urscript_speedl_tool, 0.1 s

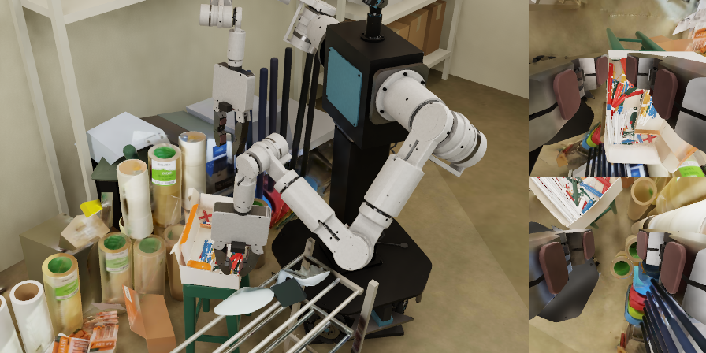R -123 1100 1791, -9 99 -10, -71 1 70, 68. L -88 1247 1334, -9 97 22, -99 -11 6, 35. Camera 1755, 0 56 83, 100 0 0

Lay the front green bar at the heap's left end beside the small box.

speedl(in_tool([0.000, 0.000, 0.000, 0.00, 0.00, 0.00]), a=5) # right
rq_move(77) # right
speedl(in_tool([0.001, 0.001, 0.013, 0.00, 0.00, 0.00]), a=5) # left
rq_move(166) # left
